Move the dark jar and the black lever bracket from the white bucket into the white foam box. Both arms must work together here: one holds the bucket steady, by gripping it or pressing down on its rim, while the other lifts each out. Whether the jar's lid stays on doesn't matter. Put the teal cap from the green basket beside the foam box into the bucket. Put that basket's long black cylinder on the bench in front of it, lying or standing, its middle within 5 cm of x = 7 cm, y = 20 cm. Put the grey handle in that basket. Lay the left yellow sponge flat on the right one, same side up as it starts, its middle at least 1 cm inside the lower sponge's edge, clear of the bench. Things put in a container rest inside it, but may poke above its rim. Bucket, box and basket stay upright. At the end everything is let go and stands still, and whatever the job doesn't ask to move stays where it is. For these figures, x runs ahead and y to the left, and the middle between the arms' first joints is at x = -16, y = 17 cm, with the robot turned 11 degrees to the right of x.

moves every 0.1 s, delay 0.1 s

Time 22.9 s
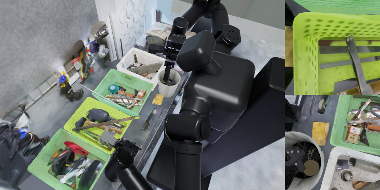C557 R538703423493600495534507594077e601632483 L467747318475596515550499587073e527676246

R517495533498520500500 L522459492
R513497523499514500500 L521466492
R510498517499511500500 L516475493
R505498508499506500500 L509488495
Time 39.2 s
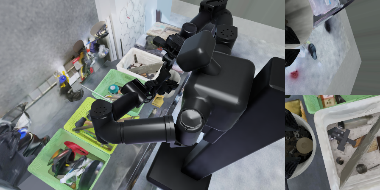C557 R537711431488599510568501574049e607641484 L554714413576546546546511412009e464650316

R508534497502502501500
R506529497501501500500
R504516498
R504507499
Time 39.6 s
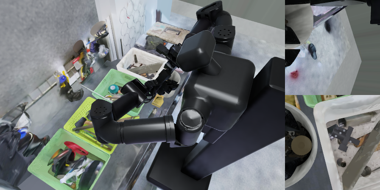C557 R539722430486598513569500572049e608645483 L554714413576546546546511412009e464650316

hold
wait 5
R499509502
R497517504501500501500
R499520503
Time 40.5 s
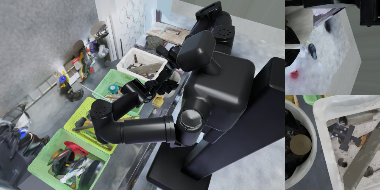C557 R537726432485598514569501572049e607647483 L554714413576546546546511412009e464650316

R501518501
R500516502
R499515501
R500510501
